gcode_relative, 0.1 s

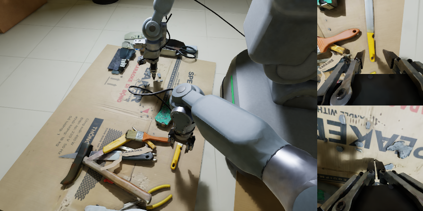R 396 -192 19, 0 -2 -100, 17 -99 2, 5. L 212 229 61, -1 0 -100, -97 23 1, 47. Camera 238 538 729, 11 -60 -79, -98 -18 0

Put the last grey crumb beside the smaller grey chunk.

T1 G91 G1 X-0.1 Y-0.9 Z-2.5 A0.0 B0.0 C0.0 S1.8
T2 G91 G1 X0.0 Y0.0 Z0.0 A0.0 B0.0 C0.0 S46.2
